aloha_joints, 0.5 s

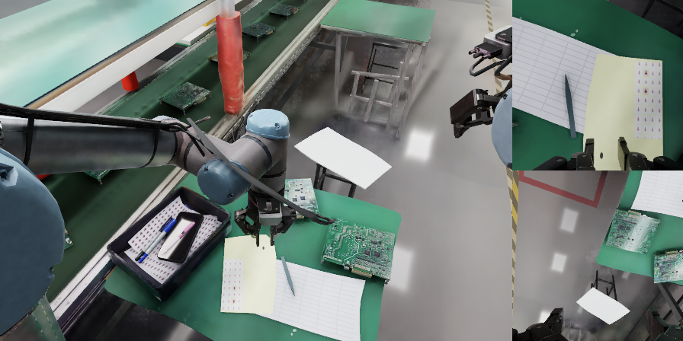R joints -73 -54 -112 -78 82 16, 374 -377 421, 47 -1 -88, 0 100 -1, 88. L joints -116 -100 -115 -61 87 -36, 353 -29 93, -10 -1 -99, -18 98 1, 28. Camera -100 -66 756, 71 9 -70, 12 -99 0
[-2.033, -1.748, -2.006, -1.060, 1.515, -0.637, 0.32, -1.266, -0.947, -1.951, -1.359, 1.431, 0.277, 1.00]

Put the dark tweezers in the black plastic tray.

[-2.102, -1.816, -1.930, -1.065, 1.455, -0.860, 0.32, -1.266, -0.947, -1.951, -1.359, 1.431, 0.277, 1.00]
